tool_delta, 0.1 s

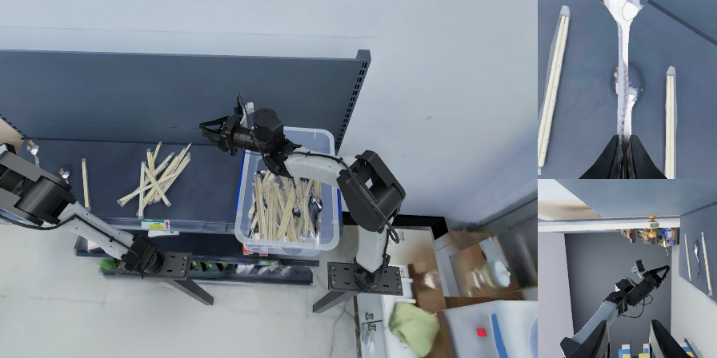R -166 613 494, -96 2 28, 2 100 -2, 26. L -715 772 445, -11 78 62, 88 -22 43, 7. Camera 884, 0 87 49, 100 -1 0

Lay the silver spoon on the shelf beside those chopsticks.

R500500500500500500501 L490461513506492510493
